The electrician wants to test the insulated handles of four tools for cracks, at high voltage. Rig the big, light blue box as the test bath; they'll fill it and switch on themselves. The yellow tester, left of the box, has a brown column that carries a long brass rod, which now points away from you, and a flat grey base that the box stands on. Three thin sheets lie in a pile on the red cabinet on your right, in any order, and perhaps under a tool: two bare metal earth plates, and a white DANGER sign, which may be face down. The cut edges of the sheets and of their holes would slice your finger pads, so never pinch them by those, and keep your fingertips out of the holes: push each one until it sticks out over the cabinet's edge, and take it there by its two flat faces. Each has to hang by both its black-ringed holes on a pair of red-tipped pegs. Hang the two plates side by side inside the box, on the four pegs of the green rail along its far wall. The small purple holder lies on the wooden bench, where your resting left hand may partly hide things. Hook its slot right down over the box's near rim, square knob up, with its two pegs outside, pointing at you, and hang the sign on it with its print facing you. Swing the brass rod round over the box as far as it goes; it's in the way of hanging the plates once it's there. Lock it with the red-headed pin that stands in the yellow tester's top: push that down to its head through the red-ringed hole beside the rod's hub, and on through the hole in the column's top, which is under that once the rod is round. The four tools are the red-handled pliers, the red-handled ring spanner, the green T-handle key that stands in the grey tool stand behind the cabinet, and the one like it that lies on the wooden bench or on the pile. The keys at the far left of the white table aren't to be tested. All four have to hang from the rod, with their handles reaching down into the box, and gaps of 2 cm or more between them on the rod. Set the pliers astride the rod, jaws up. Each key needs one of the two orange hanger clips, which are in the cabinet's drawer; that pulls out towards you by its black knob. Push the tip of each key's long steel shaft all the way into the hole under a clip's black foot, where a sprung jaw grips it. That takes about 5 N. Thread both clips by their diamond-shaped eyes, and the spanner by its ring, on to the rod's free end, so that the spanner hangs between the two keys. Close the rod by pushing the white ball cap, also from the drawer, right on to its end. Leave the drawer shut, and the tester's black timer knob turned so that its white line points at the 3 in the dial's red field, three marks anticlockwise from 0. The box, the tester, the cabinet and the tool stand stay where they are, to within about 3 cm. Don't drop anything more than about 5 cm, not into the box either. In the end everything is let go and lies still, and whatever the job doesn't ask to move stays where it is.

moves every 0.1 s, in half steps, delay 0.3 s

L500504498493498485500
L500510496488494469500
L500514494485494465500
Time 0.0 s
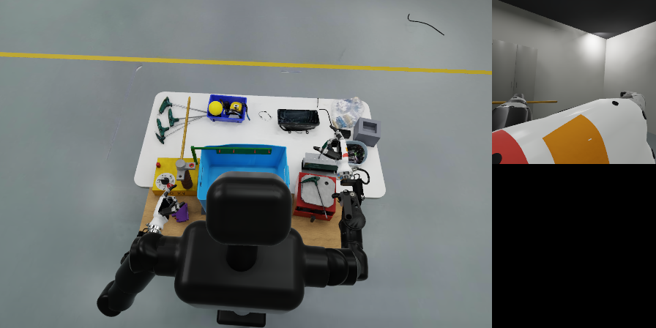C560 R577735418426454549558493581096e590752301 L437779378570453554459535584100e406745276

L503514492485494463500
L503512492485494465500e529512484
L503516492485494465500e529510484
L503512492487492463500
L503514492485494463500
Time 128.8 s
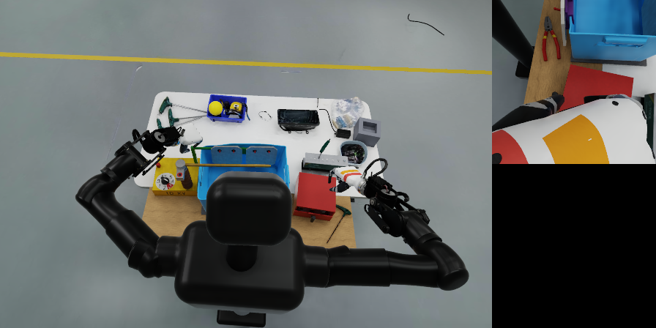C560 R582753374439579497495500600021e619681286 L448756417500600496573502568018e394700341

L455538517500476500500
L457540513500476500506
L453544513500474500506
L451546510500476502505
L451546506502476502506
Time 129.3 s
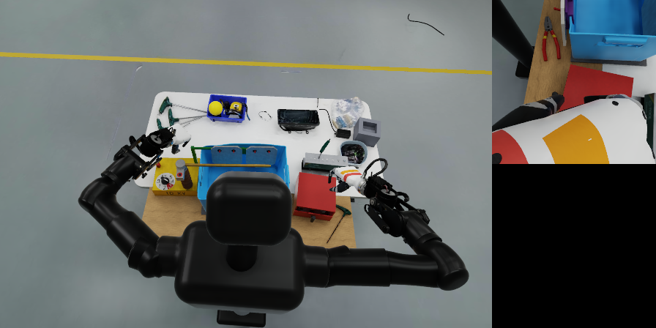C560 R582753374439579497495500600021e619681286 L436764423501600496556503583018e394704340

L452546504502474500506
L450550500500474500500
L450550498500476500506
L452552496500476500506
L454550497502476500500
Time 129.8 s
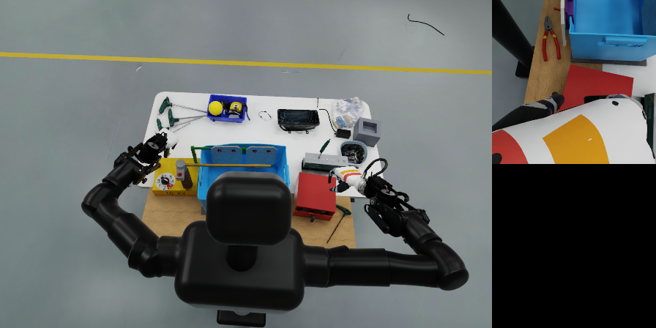C560 R582753374439579497495500600021e619681286 L422775425500600498535502594021e394710338

L472534496500484500500
L476528494500488500505
L476524498502488500505
L476526496500488500505
L482522497500490498500
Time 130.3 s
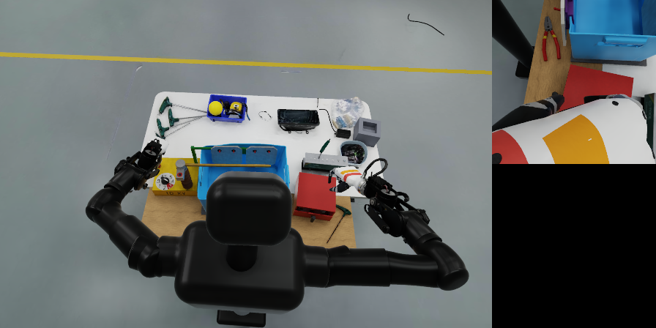C560 R582753374439579497495500600021e619681286 L411785425499600499517501599024e395715337

L486516499502492498500
L488514499502494500500
L492512499
L494510500500496500500
L492508499500494500500
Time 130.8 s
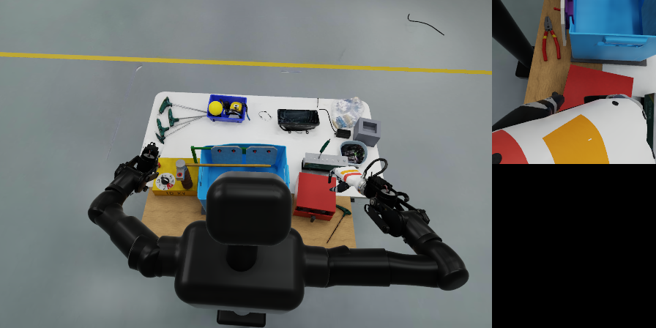C560 R582753374439579497495500600021e619681286 L406790425500600500508500600026e395718336

L492510499
L494508500500496500500
L498506500
hold
hold
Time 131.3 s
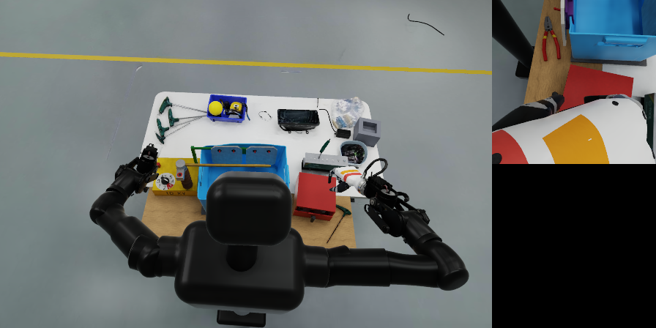C560 R582753374439579497495500600021e619681286 L403793424499600500505500600026e396719336

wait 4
L500516498
L502532498
L504542496500502498500
L506542494
L502528494498500500487
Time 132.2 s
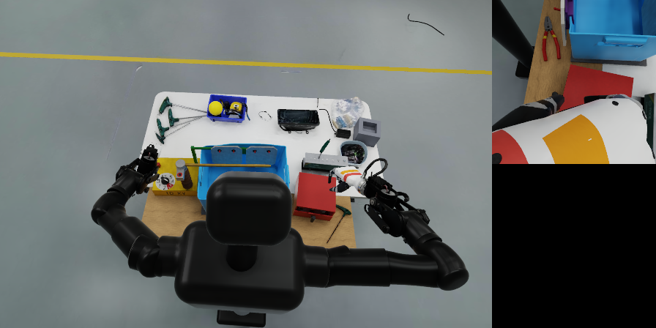C560 R582753374439579497495500600022e619681286 L403795425499600500503500600026e397720337

L502512496498500500487
L502504500500502500479
L500506500500502500483
L500506498500500502491
L500504498500500502491
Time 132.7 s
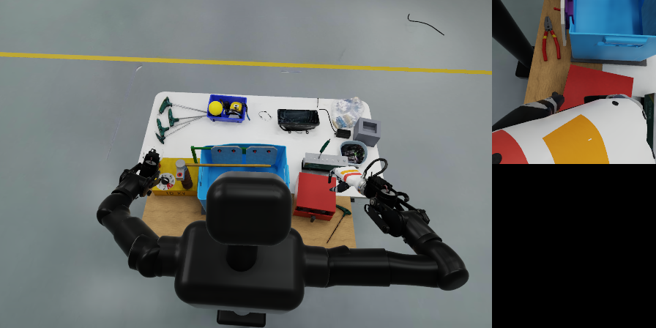C560 R582753374439579497495500600022e619681286 L404801424501600501504499600017e399724337

L500504496498500500491
L500504496
L500484496
L500466496
L498452500
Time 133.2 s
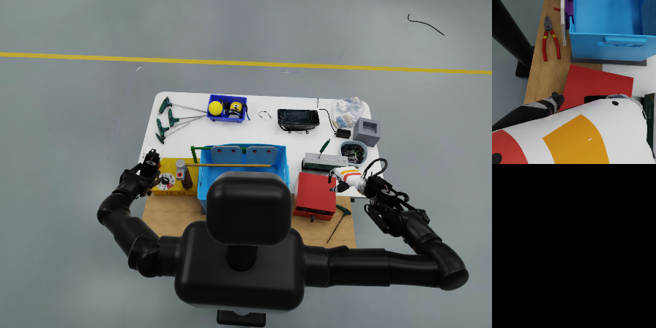C560 R582753374439579497495500600022e619681286 L404801425500600501504499600014e399723337

L498452502
L498470502
L496486504
L498496500
hold
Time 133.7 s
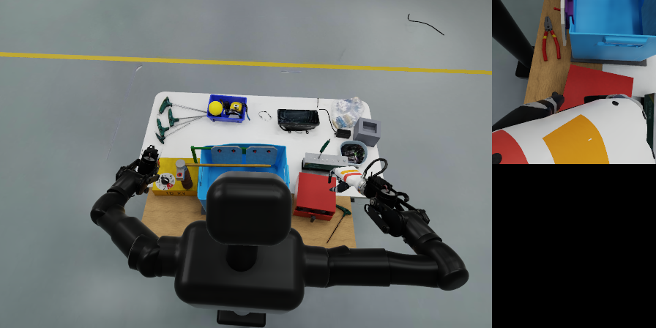C560 R582753374439579497495500600022e619681286 L404794424501600500504500600014e396720336

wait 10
L518464477496514502491
L536428452494526504491
L536410446494530506491
L530410444492528505491
L534408446492528503491
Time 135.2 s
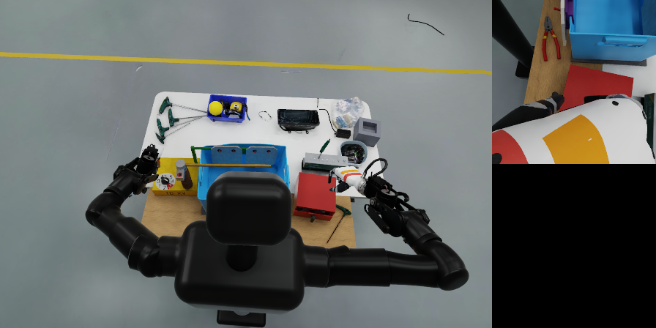C560 R582753374439579497495500600022e619681286 L408788420500600498511502599014e393716334

L534408448494530504491
L538410449498530502491
L540414449498530500491
L546420447500532498491
L550422450504534494491
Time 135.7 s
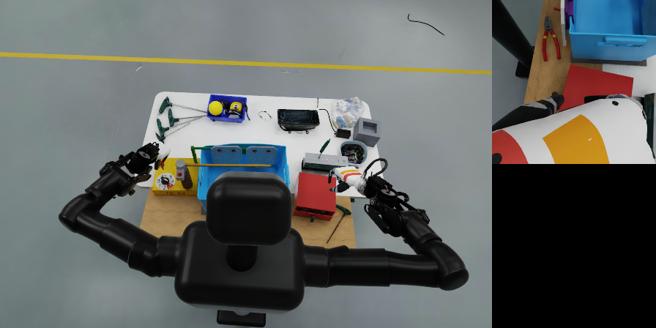C560 R582753374439579497495500600022e619681286 L419766405496599490538511592014e384701326

L552432452507534490491
L549440455509534491491
L534468470506526494491
L517492489506514498491
L512502497504510498491
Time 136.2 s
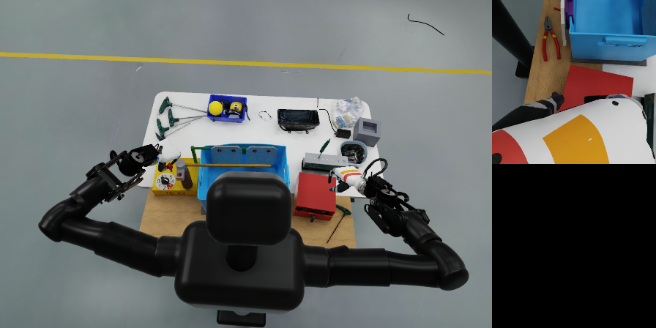C560 R582753374439579497495500600022e619681286 L433747392499600493565506576014e381691318

L510506495502510498491
L510504495502508498491
L510504495502508500491
L510504495502508500491
L508504495500506498491
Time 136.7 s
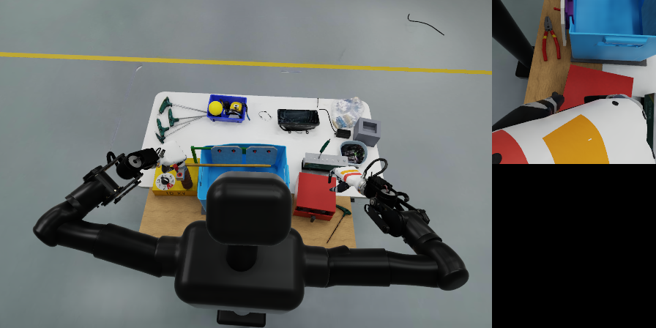C560 R582753374439579497495500600022e619681286 L439744389501600498575500567014e380689314

L502506496
L498504498
L498504500
hold
hold
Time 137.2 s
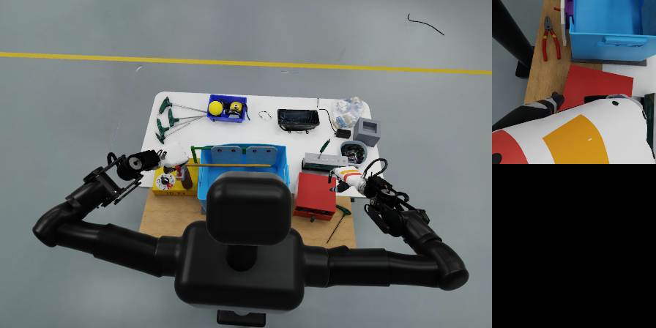C560 R582753374439579497495500600022e619681286 L441744388502600500578499563014e380689314

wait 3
L500506498
L498510498
L498508500
L498508500
L500510500
L500512500
L502508500
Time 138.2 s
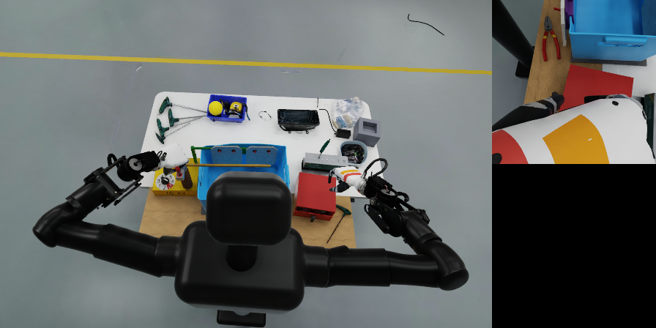C560 R582753374439579497495500600022e619681286 L440746388502600499578499563014e380689314

hold
hold
hold
hold
L500508500
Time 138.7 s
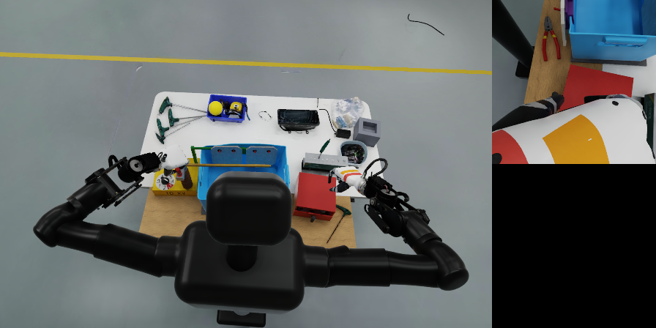C560 R582753374439579497495500600022e619681286 L440748388502600499578499563014e380689314

L500514500
L500512500
L500510500
L500512500
L500514500
L500510500
L500508500
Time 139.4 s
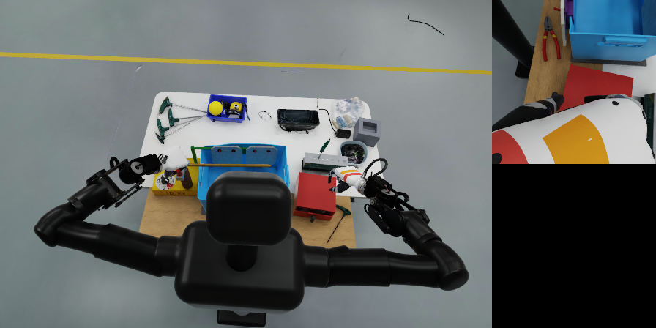C560 R582753374439579497495500600022e619681286 L440751388502600499578499563014e380690314

L500510500
L500506500
hold
hold
hold
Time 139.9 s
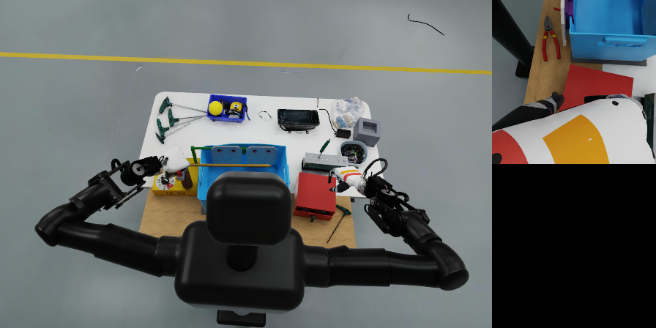C560 R582753374439579497495500600022e619681286 L440753388502600499578499563014e380691315

R487524489 L498500500500500502514
R472548478 L498498502500500502511
R462562469500498500500 L498496504500500502506
R475540480 L498496502
R476540478498498502505 L498496502500500500506
R470550478500498500505 L498496502500500500506
R462560469 L500496502
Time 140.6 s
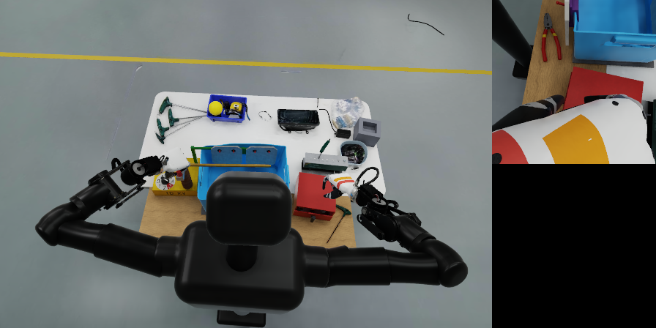C560 R578761370440580498495498600022e619682288 L440753388501600499578500563015e380691315

R473538480 L500496502
R476538476498496502500 L500480502
R470548472 L500466500
R465558463 L498458502
R476536476 L498474502
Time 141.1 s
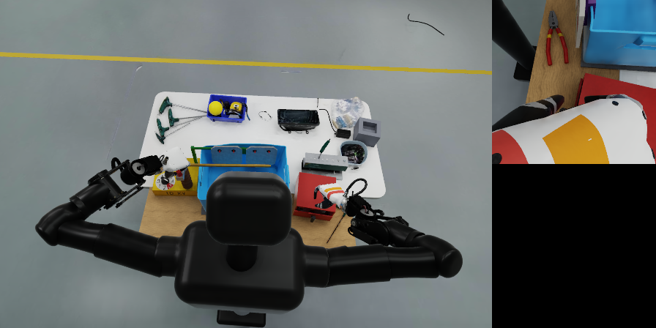C560 R571772365440580498494498600022e620686293 L440752388501600499578500563016e380691315

R476536474498496502505 L499468508
R470546470498494500505 L499454510498502498500
R465558461496496502500 L501442516500504496500
R478536476 L501464512
R474536478496496502505e500538506 L502486506
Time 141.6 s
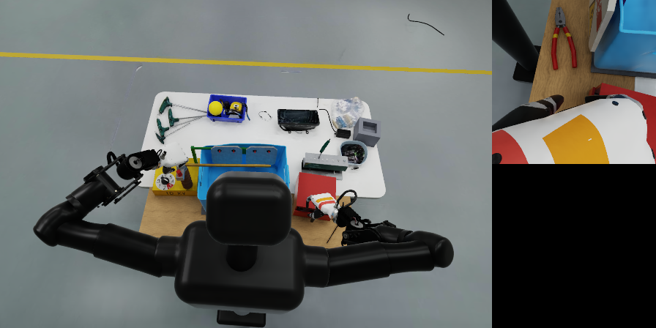C560 R565783359440580496491498600024e620692299 L439744389501600498578500562016e380689315

R465546479498494500505e497554510
R456558469496494502500
R473534480
R469532486498496504500
R459544489500494504500
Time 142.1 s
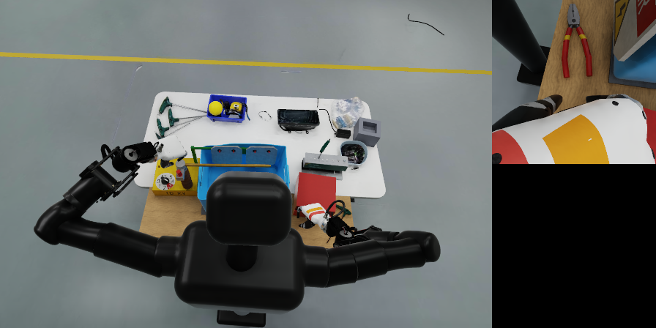C560 R557795353440579492487500599026e619703303 L439738391502600499579499561016e381688316

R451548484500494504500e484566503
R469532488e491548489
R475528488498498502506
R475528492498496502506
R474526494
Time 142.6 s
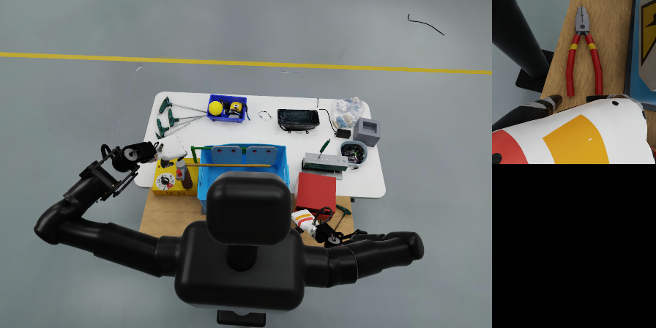C560 R547804349438578489482499598026e617715306 L439738391502600499579499561016e381688316

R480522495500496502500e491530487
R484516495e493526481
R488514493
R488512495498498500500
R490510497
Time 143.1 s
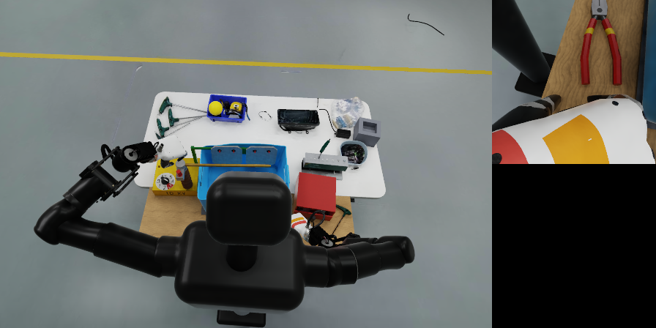C560 R542810348437577487480500598029e614723305 L439738391502600499579499561016e381688316

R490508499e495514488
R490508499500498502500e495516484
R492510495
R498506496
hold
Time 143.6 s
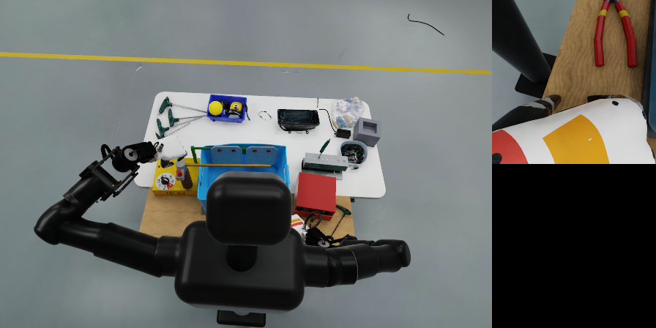C560 R539813347437577486478500598029e613727304 L439738391502600499579499561016e381688316

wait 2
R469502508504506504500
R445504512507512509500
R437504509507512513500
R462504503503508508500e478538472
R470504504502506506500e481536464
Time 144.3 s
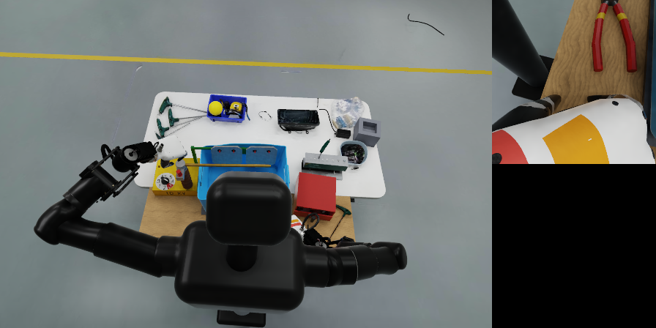C560 R535814348435576489481498598029e611731302 L439738391502600499579499561016e381688316

R470506502502508506500
R470504502502506506500
R476502504502506504500
R481500507502504502500e480524468
R484500503502504504500e481524460
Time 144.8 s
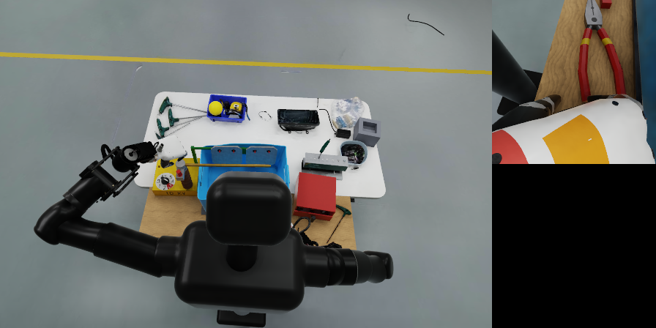C560 R525815349430571496488493599030e604741298 L439738391502600499579499561016e381688316

R486504499500506504500
R484504501
R486502505502504502500
R490502503e484514473
R494500500e488510473
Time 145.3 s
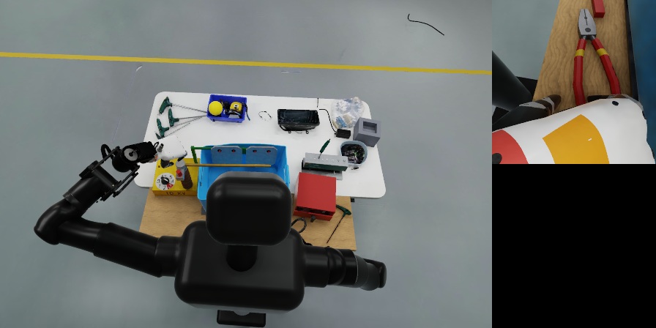C560 R521815350428569500492492599030e600745293 L439738391502600499579499561016e381688316

R498502496
hold
hold
hold
R484506501
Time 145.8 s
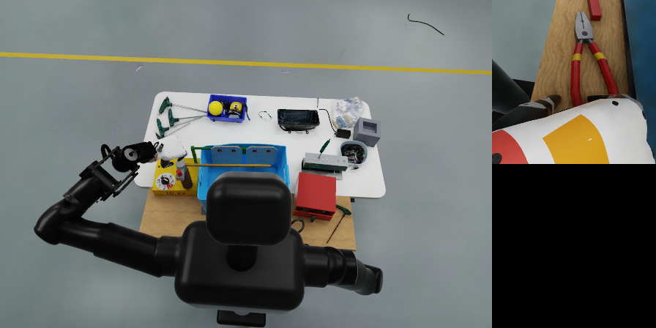C560 R519815351428569502494491599030e597748290 L439738391502600499579499561016e381688316

R468514500
R474514498
R486510501e481512487
R494508502500500500480e487508485
R494508498500502502480
R496508500500500500478
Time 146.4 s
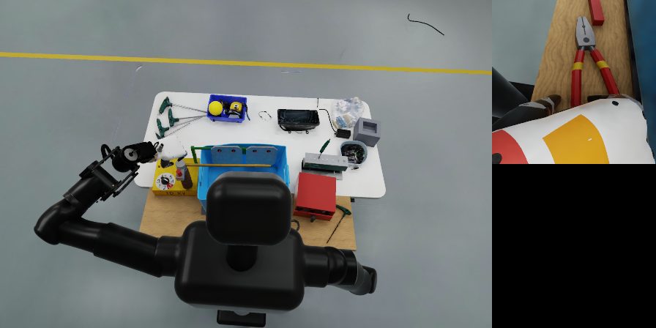C560 R515817351427569502493490599030e594750290 L439738391502600499579499561016e381688316

R498508502500500500486
R500506500500500500494
R502506500498500498494
R502506498498500498494
R504506498
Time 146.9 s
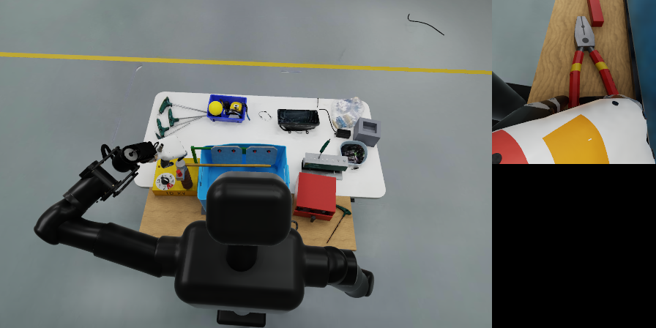C560 R513819351427568502494490599011e592752288 L439738391502600499579499561017e381688316

R523496494
R539486489
R529488492
R525486494e516486479
R527482492e520484477
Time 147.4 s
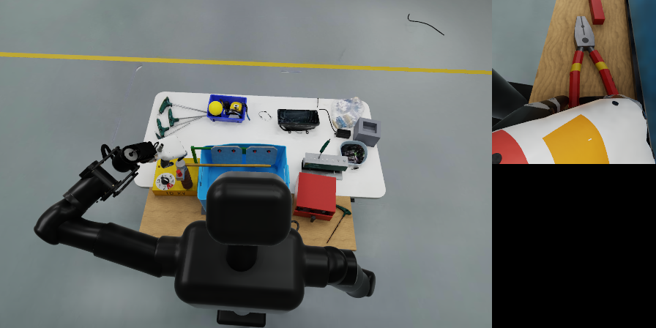C560 R516818350427568502494491599011e593751288 L439738391502600499579499561017e381688316

R529484492
R516490495
R512490497
R512488497
R514490499
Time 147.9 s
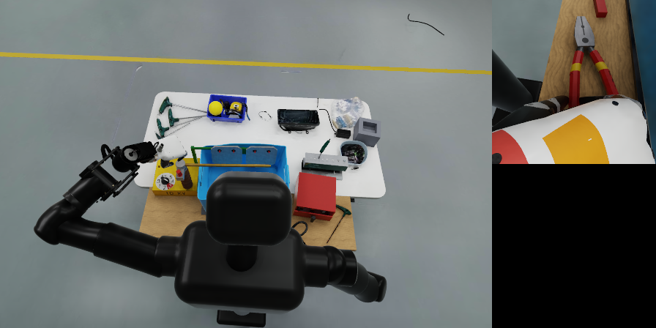C560 R522815348428569502493491599011e599746284 L439738391502600499579499561017e381688316

R514490499
R512490499
R512490499
R510490499
R506494500
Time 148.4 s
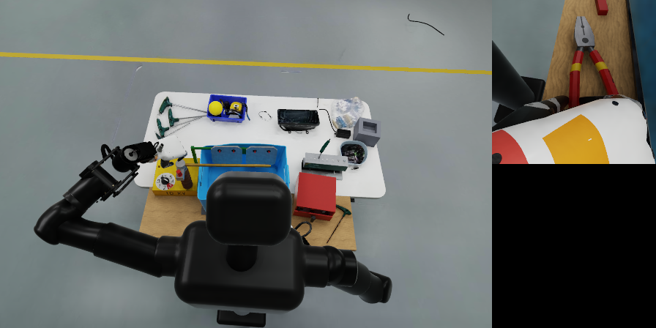C560 R526813347428569501493491599011e601744283 L439738391502600499579499561017e381688316

R502496500
hold
hold
R500496502
R500496502
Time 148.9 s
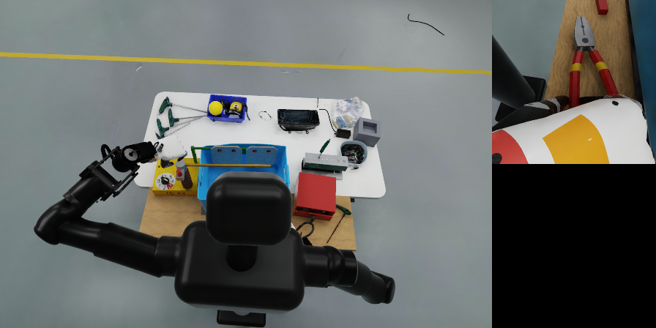C560 R527812347428569501493491599011e603742282 L439738391502600499579499561017e381688316

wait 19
R514474497501504510494 L528494504497496490505
R531450492503506520494 L553486510493494479505
R541446489503506520494 L563482513493494479500
R543446487503506520494 L565482513493494479506
R543444487502506522494e523448460 L567482513494494477505
R543446487501506520494e517450455 L565482513494494477500
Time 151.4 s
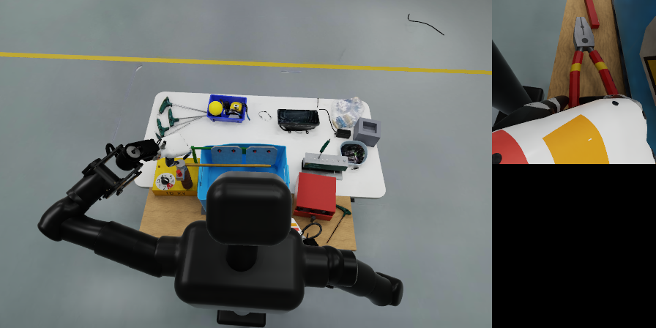C560 R531805346421561505498489599010e607737280 L446736392512599495576494564018e382690319

R541448483501508520494 L563484511493494479506
R539446485503508520494 L563484511493494479506
R539448487501506520494 L563484511494496477505
R539446493500506522494e502458466 L563484511494494477506
R538444499502506522494e497464460 L563484511492494477505
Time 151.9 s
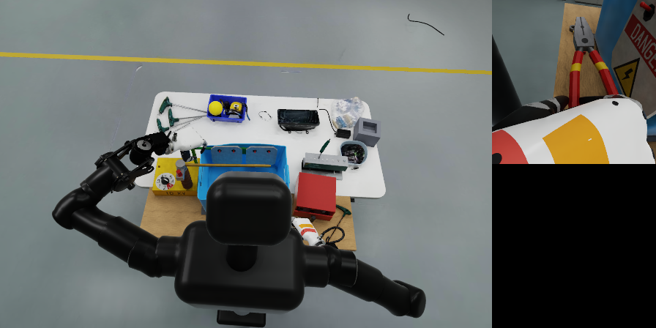C560 R541789344410542512507487599010e613724272 L462732395531594490569484570021e385695329

R532450498501508520494 L560486508493496479500
R527450508501508520494 L560484508494494477506
R525446518502508522494 L562484509492492475506
R521450520503508518494e490492475 L556488508493494479500
R514452529503506520494e486508473 L558488506494494477505
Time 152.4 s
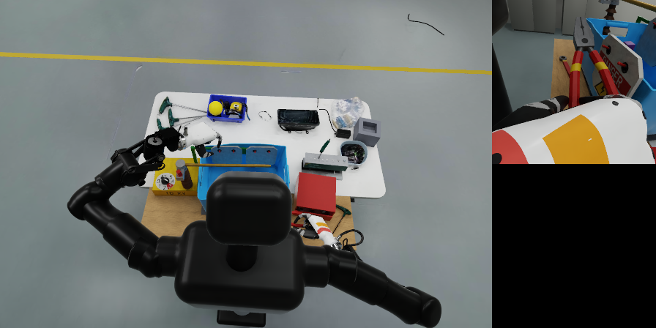C560 R550774344404522519517488598010e614714266 L478727398550585487561475575024e391701336

R509452539502506524494 L562486507492492475505
R505458538505504520494 L554490506491494479500
R495464546505502518494 L552488506493494479506
R486466557505498520494 L556488506494494477506
R484468557507498521494e485560515 L554490504492494477500
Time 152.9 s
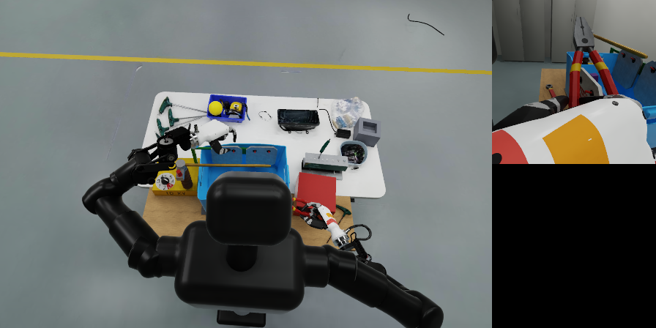C560 R554761352403502526525490596010e613713264 L493723400568572486549469581027e397707343

R484470559507498521494e481566519 L552490504491494479505
R481470565507498521494 L552490504492494477505
R479468567507496521494 L554490504492494477500
R475470564507496521494 L552492504492494477506
R475470564507496521494 L552490504492494477505
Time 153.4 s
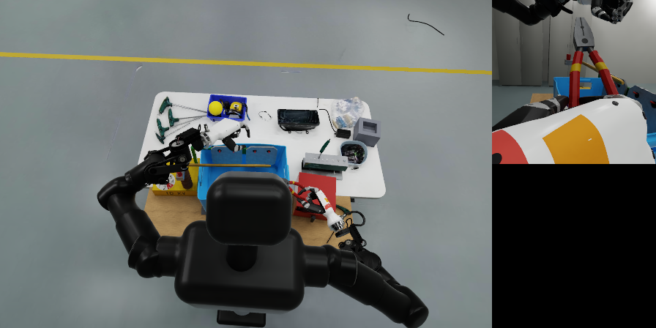C560 R551753365404484525526491596010e611725268 L506719402581557487538465586031e405713347

R475470562507496521494 L552492504491494479500
R477470565507496521494 L552492502491494479506
R475470564505496520494e464550556 L552492502492494477506
R476472558505496518494e462544553 L548494502493494479500
R485480537505496512495 L532498500495496488500e520502507
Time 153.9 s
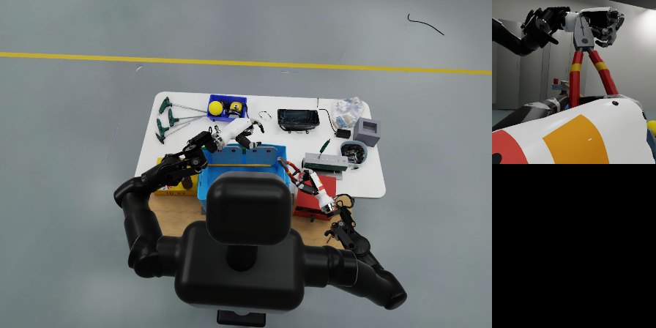C560 R546746382408465521525491596010e606738281 L518716404592538490525465590033e414719350

R488484531503498510495 L514502497e504488506
R486486531503498512495 L500494502
R484486529503496510495 L498498504
R488488523501496508495
R491488517502498506495
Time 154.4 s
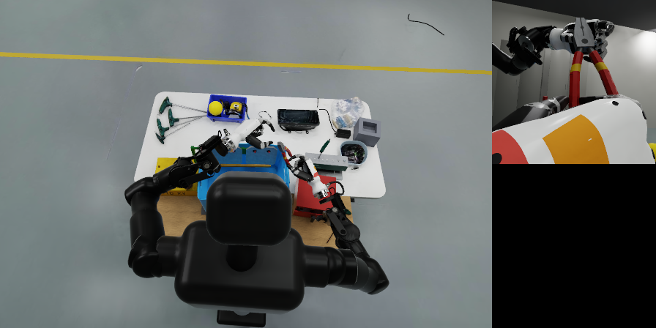C560 R542741393413453517524491597010e600746291 L526715404596527492517466593035e420722352

R491492513502498506495
R493494514 Le492482503
R493494512502498504495 Le490480505
R491494511 L496492504
R491494511500498504495
